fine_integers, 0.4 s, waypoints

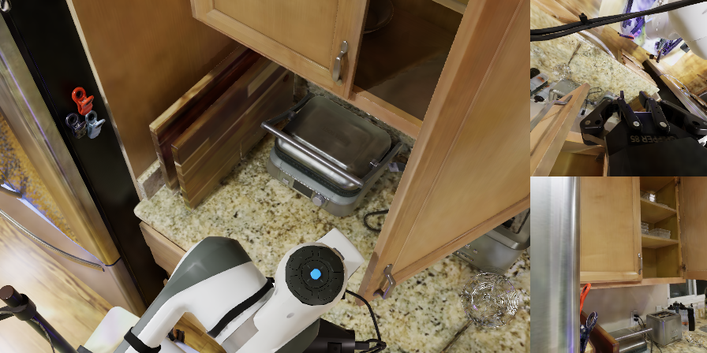R 210 -134 540, 27 14 -95, -42 91 2, 36. Camera -134 -256 1480, 47 25 -85, 48 -88 0
21037,-13384,53978,-6065,27756,1227,3557

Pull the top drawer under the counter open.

28133,-2113,44907,-8024,28734,566,3566
